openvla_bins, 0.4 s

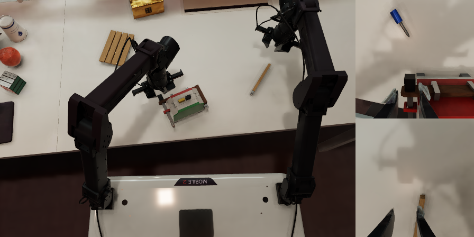R 348 -261 949, 1 17 99, 90 43 -9, 24. L -62 -87 886, 0 32 95, 91 -39 13, 27. Camera 902, -1 -33 -95

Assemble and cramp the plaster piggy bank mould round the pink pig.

135 136 135 115 133 139 75 128 128 128 128 128 128 80
